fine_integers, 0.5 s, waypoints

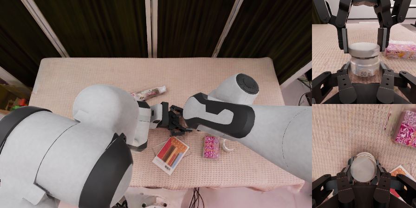R 474 -150 71, 1 25 -97, -99 -15 -5, 48. L 473 -136 23, 2 -94 -33, -100 -2 -1, 50. Camera 212 0 838, 39 1 -92, 4 -100 0
47388,-14964,7129,-22362,19039,2313,4843,47266,-13562,2320,14660,-14473,10448,4964

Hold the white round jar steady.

47159,-15667,8960,-22637,18766,2349,830,47229,-13562,2534,14735,-14493,10276,943
